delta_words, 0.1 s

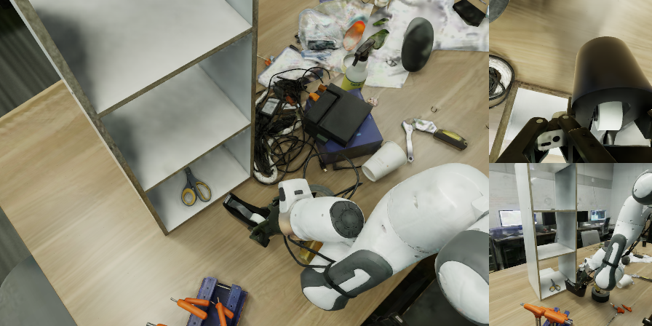R 28 992 332, -44 85 28, -53 0 -85, 60. Camera 1115, -1 89 45, 100 1 0

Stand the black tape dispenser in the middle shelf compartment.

R left 5 up 102 near 40 tipnear 1 cw 8 tipright 2 close 40
